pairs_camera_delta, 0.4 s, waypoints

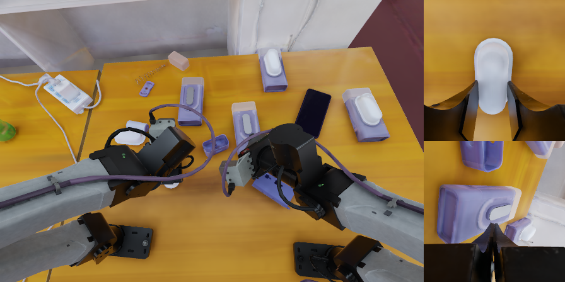R 108 -8 539, -49 -31 82, -30 -82 -49, 0. L -116 82 561, 1 -9 100, 100 -3 -1, 35. Camera 569, -5 -39 -92

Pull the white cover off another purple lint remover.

R: position x=+0 y=+0 z=+0 | L: position x=+3 y=-3 z=+3 rotation rx=+0.9 ry=+0.8 rz=-0.4 grip=-16
